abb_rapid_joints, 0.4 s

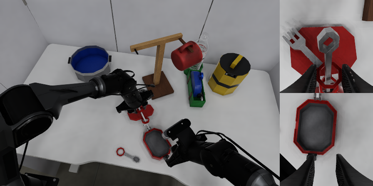R joints 33 76 -31 6 26 -11, 203 -137 114, 30 30 -91, 70 -71 -1, 25. L joints -40 119 -84 -4 45 -69, 343 13 78, 14 -21 -97, 52 -82 25, 31. Camera 20 -46 716, 52 9 -85, 17 -98 0
T_ROB_R: MoveAbsJ [33.2,75.7,-30.7,5.6,25.9,-11.3], vmax, fine, tool0;
T_ROB_R: g_MoveTo 25.4;
T_ROB_L: MoveAbsJ [-40.3,118.9,-83.9,-4.2,45.4,-68.8], vmax, fine, tool0;
T_ROB_L: g_MoveTo 30.7;

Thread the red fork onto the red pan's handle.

T_ROB_R: MoveAbsJ [12.8,54.3,-26.1,-0.4,36.0,-2.1], vmax, fine, tool0;
T_ROB_R: g_MoveTo 26.2;
T_ROB_L: MoveAbsJ [-48.0,120.6,-83.9,10.3,45.8,-88.3], vmax, fine, tool0;
T_ROB_L: g_MoveTo 26.2;
